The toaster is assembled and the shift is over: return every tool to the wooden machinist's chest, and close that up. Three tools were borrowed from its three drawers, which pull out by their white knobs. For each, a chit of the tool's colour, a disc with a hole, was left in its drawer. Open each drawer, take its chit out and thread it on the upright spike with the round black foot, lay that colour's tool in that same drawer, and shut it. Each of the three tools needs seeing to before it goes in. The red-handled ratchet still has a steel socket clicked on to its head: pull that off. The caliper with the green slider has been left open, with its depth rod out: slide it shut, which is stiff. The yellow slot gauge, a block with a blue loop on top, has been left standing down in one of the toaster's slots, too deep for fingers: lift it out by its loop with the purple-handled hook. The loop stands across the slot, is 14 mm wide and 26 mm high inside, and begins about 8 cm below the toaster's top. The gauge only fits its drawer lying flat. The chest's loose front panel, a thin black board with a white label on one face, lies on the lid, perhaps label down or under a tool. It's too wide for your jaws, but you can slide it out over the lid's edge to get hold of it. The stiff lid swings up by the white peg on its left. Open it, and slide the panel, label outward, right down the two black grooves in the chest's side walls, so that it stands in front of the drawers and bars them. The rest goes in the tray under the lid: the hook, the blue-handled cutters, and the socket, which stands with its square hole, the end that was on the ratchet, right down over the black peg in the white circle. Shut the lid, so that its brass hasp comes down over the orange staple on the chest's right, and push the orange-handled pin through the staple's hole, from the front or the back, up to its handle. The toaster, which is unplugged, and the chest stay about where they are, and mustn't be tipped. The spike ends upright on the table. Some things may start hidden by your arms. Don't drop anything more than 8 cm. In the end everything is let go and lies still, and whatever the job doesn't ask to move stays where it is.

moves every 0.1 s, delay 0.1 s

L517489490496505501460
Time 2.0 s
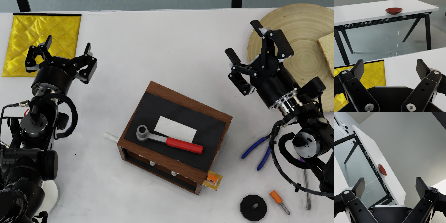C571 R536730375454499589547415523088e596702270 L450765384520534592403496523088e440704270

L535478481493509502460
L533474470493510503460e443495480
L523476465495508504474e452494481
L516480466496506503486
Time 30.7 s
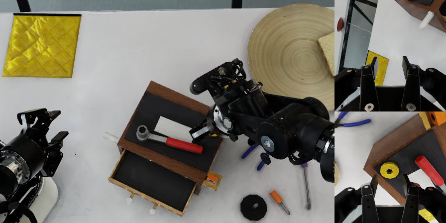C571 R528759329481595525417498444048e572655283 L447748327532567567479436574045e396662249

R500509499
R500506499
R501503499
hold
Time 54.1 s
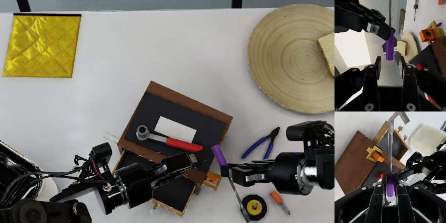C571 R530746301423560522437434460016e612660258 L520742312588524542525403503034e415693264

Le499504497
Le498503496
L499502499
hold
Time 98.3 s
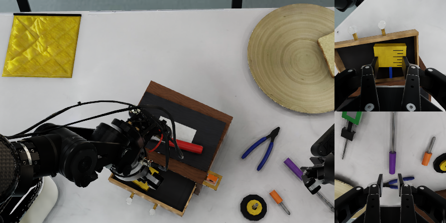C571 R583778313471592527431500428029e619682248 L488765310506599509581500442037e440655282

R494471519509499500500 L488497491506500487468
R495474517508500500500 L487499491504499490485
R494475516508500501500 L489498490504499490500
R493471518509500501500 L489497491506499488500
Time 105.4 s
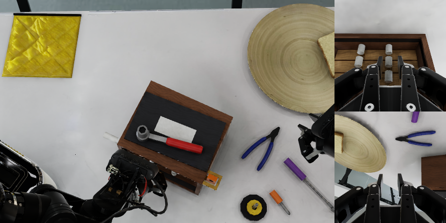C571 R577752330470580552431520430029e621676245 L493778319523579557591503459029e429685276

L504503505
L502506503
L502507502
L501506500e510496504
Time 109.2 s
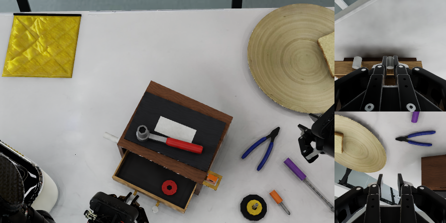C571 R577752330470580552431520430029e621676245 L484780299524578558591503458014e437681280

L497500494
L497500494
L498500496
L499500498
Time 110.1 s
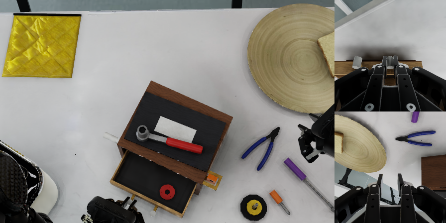C571 R577752330470580552431520430029e621676245 L483780297524578557591503458016e438680281

L500500500500500500513
hold
hold
hold
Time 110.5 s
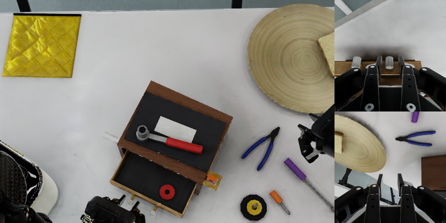C571 R577752330470580552431520430029e621676245 L483780297524578557591503458031e437679281

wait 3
L497489494
L494478489497501499500
L495483496
L498493503
L499498503
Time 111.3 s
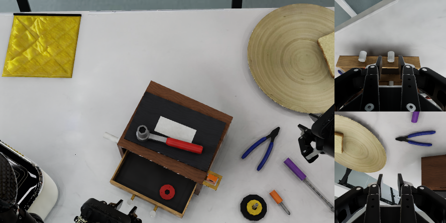C571 R577752330470580552431520430029e621676245 L482775294525580555590501457031e435675281

L499499502
L499499501
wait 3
L511492507496507502516
L522484513492513504516
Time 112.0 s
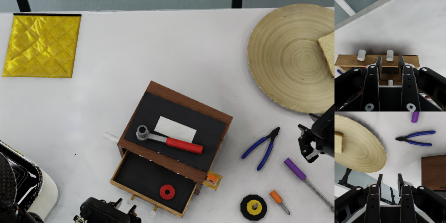C571 R577752330470580552431520430029e621676245 L482775294526581552589501455034e436674281

L529482522495513504510
L527489521497510505500
L525493514497509505500
L516496508499506503500
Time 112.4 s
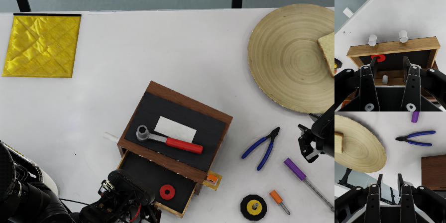C571 R577752330470580552431520430029e621676245 L493771299527588539581501441047e439662282

L513499507499505502500e517493502
L514502504498504503500e518495502
L515501506499505503500
L512502503499504503500
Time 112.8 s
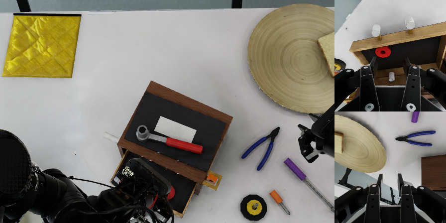C571 R577752330470580552431520430029e621676245 L500772302526590534576503435047e445659283

L510501503499503502500
L509500502499503501500
L508500503499502501500
L508501502499502502500
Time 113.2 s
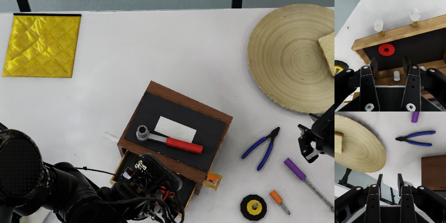C571 R577752330470580552431520430029e621676245 L503772303524592532573504432047e448659283

L508501502e500506501
L507500501499501501500e496507501
L500502500
hold
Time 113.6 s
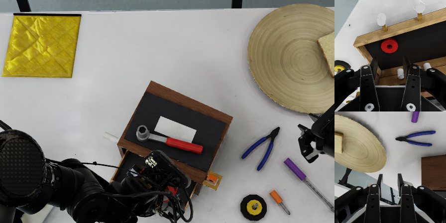C571 R577752330470580552431520430029e621676245 L505772303523592530572505431047e449660284

hold
hold
L493499499500508499500
L485497497500515499500
L480496497500516499500
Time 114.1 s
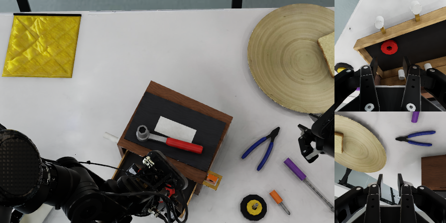C571 R577752330470580552431520430029e621676245 L503772302526592528566504425047e447660283

L482496497500517499500
L481498496500516500500
L481498498501516499500e484495497
L481498497501517499500e485495496
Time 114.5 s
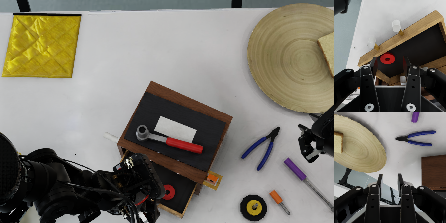C571 R577752330470580552431520430029e621676245 L497772299534592520544503410047e441656282

L479499496500516500500
L481499496500516500500
L481498497501516500500
L480499496501516500500
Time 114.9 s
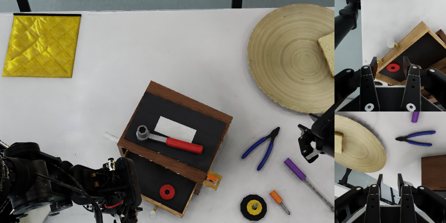C571 R577752330470580552431520430029e621676245 L489772295538592511520503402047e437654281

L480500496501517500500
L481501496501515500500
L484501497500512500500
L487501497500510501500
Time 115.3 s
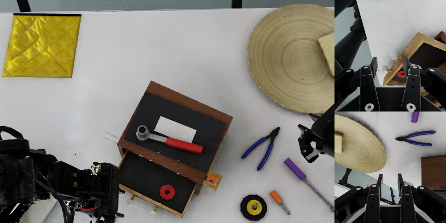C571 R577752330470580552431520430029e621676245 L481772292540592501494504400047e435653280

L493501499500506501500
L495500498500505500500
L494500498500506500500
L492501497500505500500
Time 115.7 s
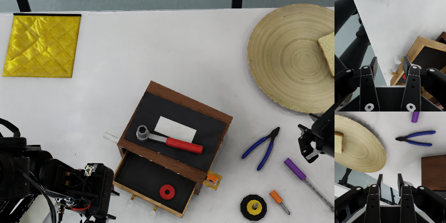C571 R577752330470580552431520430029e621676245 L479772291539592498486504401047e435653280

L493501498500505500500
L493501498500505501500
L494501498500505501500
L495501498500504500500
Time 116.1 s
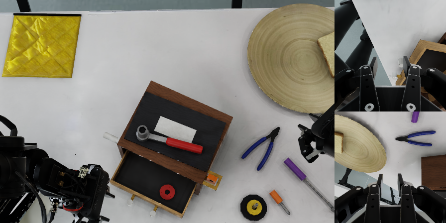C571 R577752330470580552431520430029e621676245 L476773289539592495478504403047e435654280

L498501499
L499501499
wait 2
L510499503501493499500
L521498506501485497500
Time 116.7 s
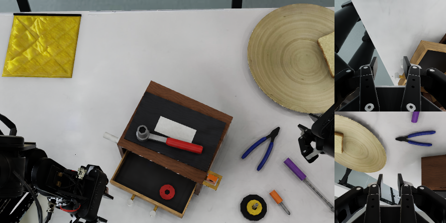C571 R577752330470580552431520430029e621676245 L476773290539592496479505402047e435654280

L526497505500483496500
L524497505500483497500
L525498504500484497500
L525499504500484496500
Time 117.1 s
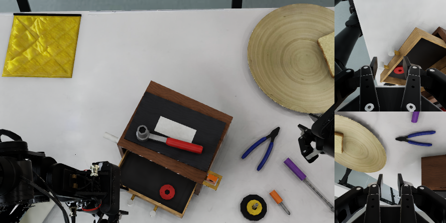C571 R577752330470580552431520430029e621676245 L487771295543590510507507401047e434655280

L525500504500483496500
L525500503499483497500
L524500502498485498500
L520501501499488498500
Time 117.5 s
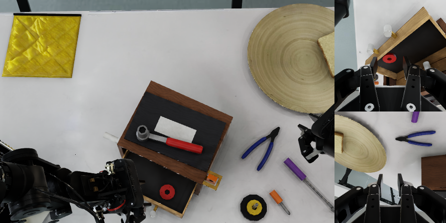C571 R577752330470580552431520430029e621676245 L496770299544587520530507405047e435657281

L516501501499491498500
L513503500499493499500
L510503501499494499500
L508503500499495499500
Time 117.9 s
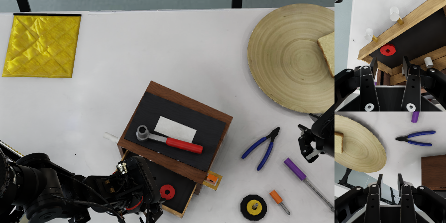C571 R577752330470580552431520430029e621676245 L501770301543586526543505410047e437660282

L507503502500496500500
L507503501500496500500
L507502501500496499500
L507502501499497499500
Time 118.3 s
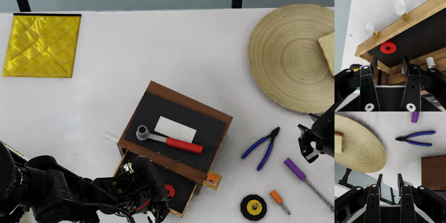C571 R577752330470580552431520430029e621676245 L504771302542586529550505413047e438662282

L505502501499497500500
L503501500
L502500498
L501500499
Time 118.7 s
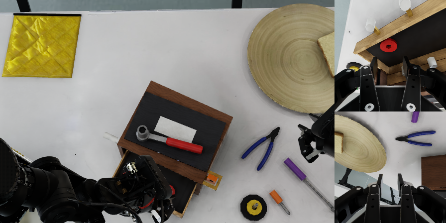C571 R577752330470580552431520430029e621676245 L505772303541586530553504415047e440664283

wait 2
L503507500
L504513501
L503514500500501499500
L502512499
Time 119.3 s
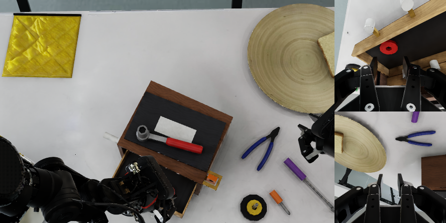C571 R577752330470580552431520430029e621676245 L506775303541586529552504415047e440666283

L501509500
L502506500
L501506500
L501507500e496510499
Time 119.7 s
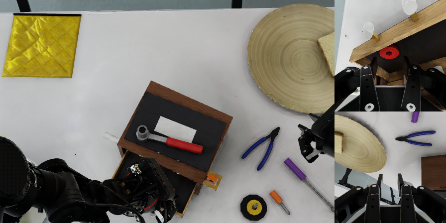C571 R577752330470580552431520430029e621676245 L507778303542586529552504415047e441669283

L501507500e495511498
L499508501
L499505501
hold
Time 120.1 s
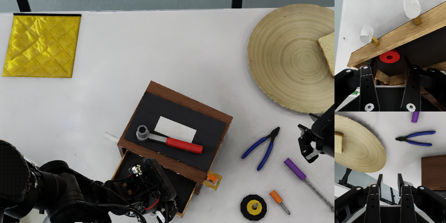C571 R577752330470580552431520430029e621676245 L507780304542586529552503415047e440672283

hold
hold
hold
L500500501500500500460
L500500501500500500460
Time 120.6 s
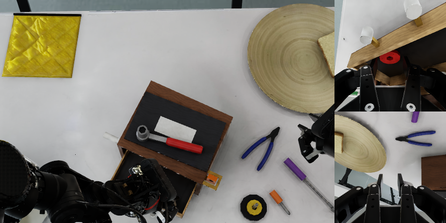C571 R577752330470580552431520430029e621676245 L507781304542586529552504415040e441673283

L500500500500501500466
L500500499500501500467
L499500500500500501467
L499500500500500501467
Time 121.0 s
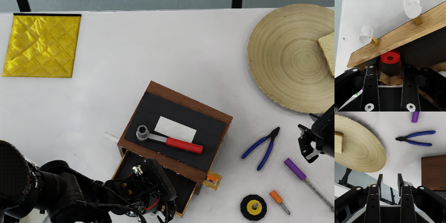C571 R577752330470580552431520430029e621676245 L507781304542586529552504414033e441672283

hold
hold
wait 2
R486500503494503501519 L500486500
R473499507488506501519 L499473499
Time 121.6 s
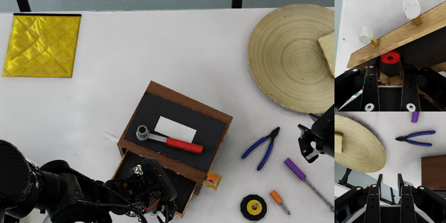C571 R576753329472582549429517431036e619677248 L507779303541587528551503414033e440670282

R466494511490504502511 L498464499500501499490
R469493510492503501500 L496463497498501499490
R475495507492503500500e484496528 L496466497
R474494506492503500500e482481530 L500466506500501499490
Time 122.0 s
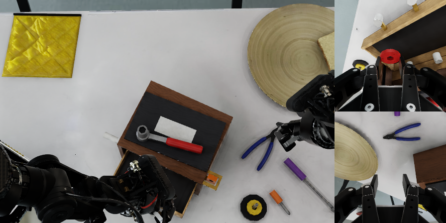C571 R566752331473588539425507434047e614680258 L507767300542587526550501414033e437661282

R476491507493505498500 L504465513
R477489507494504498500 L506467516
R477490505494504498500 L510475521
R477490504494505497500 L514481528502501499490
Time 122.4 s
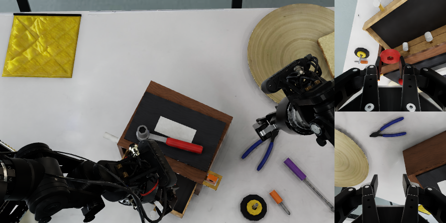C571 R556750331477593530420499440047e605672269 L508755304543587524549500413033e435651280

R476490502494504497500 L514484530
R486493503497502498500 L514487529
R496496503 L517489531502499500490
Re495487500 L517490531
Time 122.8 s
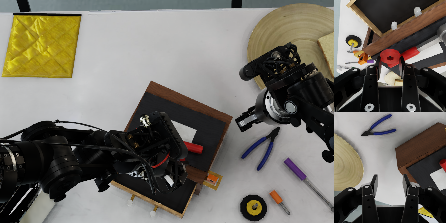C571 R549747331481595524417498444047e597664275 L514749318543586527550502413033e440650280

Re494484500 L517494529502499500490
R500498502 L517496531
L517498527501499500490
L511500516
